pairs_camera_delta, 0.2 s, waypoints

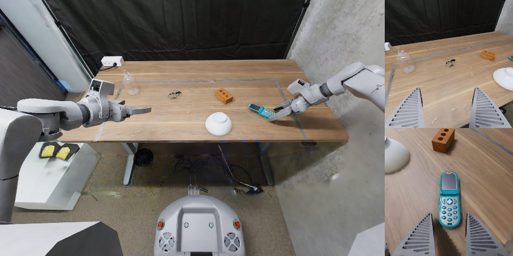R 438 -76 832, -38 31 87, 58 -65 48, 76. L -237 -94 655, 28 -22 93, 94 27 -22, 119. Base. Head 0 53. Camera 658, -1 -60 -80

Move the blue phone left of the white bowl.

R: position x=-2 y=+2 z=+6 rotation rx=+0.1 ry=+0.5 rz=+0.1 grip=-9 | L: position x=+0 y=-1 z=+1 rotation rx=+0.2 ry=-0.2 rz=-0.1 grip=+1 | base forward=-1 left=+0 turn_left=+0.0 | head pan=+0.0 tilt=-0.1
